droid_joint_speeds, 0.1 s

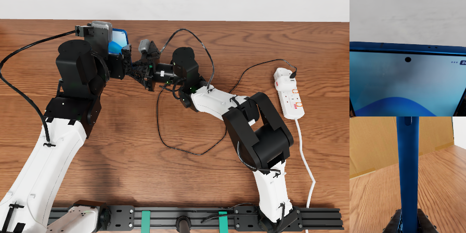R joints 33 130 82 47 -48 14, 420 173 192, 16 99 -3, 96 -16 -25, 7. L joints -6 78 57 -1 4 0, 436 191 281, 91 -16 -38, -16 -99 1, 76. Camera 68 31 781, 33 0 -95, 0 -100 0

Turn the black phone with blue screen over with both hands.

[0.00, -0.03, -0.01, -0.05, -0.01, -1.66, 1.00, 0.05, -0.62, -1.16, 1.19, 0.05, -0.05, 0.65]
